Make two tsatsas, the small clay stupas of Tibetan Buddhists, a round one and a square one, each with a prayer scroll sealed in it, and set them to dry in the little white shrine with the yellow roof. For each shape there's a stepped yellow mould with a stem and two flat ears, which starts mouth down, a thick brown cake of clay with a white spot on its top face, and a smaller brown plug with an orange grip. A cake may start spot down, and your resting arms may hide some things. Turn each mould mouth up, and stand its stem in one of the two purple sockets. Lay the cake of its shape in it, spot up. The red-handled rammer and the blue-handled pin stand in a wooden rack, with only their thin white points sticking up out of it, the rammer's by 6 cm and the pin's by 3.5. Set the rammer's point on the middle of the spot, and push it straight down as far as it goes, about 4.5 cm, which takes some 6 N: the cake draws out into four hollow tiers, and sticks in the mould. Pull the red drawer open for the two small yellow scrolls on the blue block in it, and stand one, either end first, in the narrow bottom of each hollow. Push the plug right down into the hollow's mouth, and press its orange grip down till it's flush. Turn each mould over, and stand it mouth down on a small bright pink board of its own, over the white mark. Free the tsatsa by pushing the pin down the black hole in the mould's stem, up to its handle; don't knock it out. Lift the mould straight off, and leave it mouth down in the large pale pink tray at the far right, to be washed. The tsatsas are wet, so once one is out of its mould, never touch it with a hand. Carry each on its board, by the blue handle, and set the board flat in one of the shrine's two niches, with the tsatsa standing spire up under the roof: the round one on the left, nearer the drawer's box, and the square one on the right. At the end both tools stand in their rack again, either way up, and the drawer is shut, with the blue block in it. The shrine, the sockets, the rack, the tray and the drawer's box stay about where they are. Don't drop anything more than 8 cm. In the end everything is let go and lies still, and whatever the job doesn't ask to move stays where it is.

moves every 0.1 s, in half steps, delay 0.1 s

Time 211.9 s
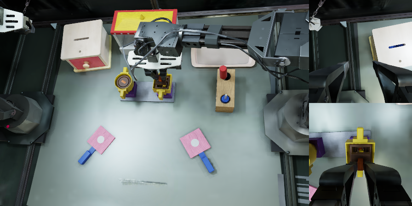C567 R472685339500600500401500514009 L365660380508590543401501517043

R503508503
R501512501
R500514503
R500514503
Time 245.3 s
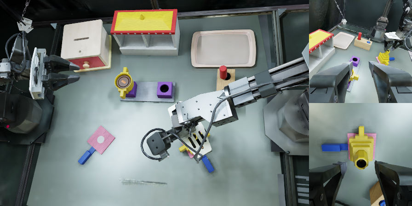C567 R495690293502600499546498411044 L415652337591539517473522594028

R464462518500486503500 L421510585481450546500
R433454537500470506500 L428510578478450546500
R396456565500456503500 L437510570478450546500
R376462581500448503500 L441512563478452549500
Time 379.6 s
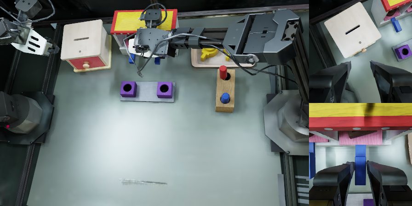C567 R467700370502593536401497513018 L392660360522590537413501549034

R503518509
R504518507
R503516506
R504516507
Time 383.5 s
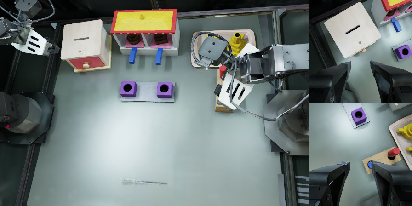C567 R513661317461590521449499414034 L392660360522590537413501549034

R500510497
R499506499
hold
hold
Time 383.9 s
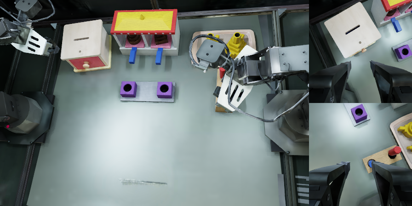C567 R513662317463590521450499414034 L392660360522590537413501549034

hold
hold
hold
hold
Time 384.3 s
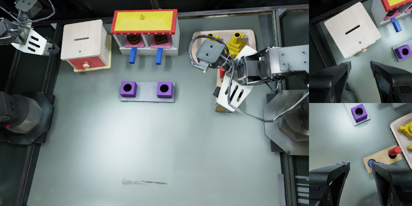C567 R513662317463590521450499414034 L392660360522590537413501549034

hold
hold
hold
hold
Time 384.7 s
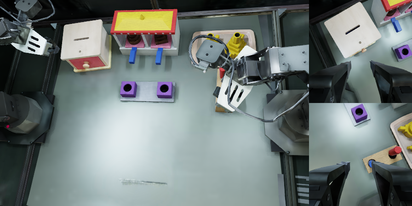C567 R513662317463590521450499414034 L392660360522590537413501549034

hold
hold
hold
hold
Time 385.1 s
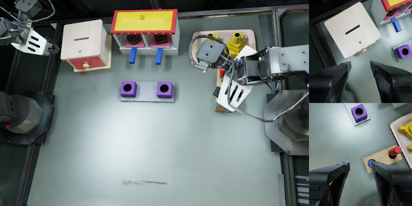C567 R513662317463590521450499414034 L392660360522590537413501549034

done
